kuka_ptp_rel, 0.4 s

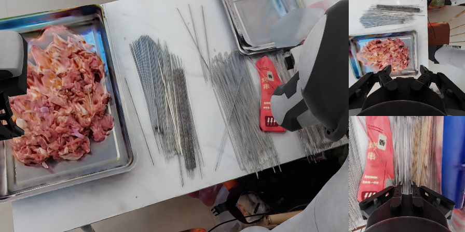R joints 4 15 -33 -152 -30 171 -47, 382 -452 37, 2 -26 -97, 7 -96 26, 19. L joints 1 -41 0 -153 -1 111 45, 329 231 312, 0 -2 -100, -100 -3 0, 85. Camera 59 -33 845, 38 -5 -92, -13 -99 -1

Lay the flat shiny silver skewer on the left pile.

R: PTP_REL {A1 2.96, A2 -7.11, A3 -0.90, A4 -1.72, A5 -2.03, A6 -6.14, A7 2.79}
R: GRIP(26.1)
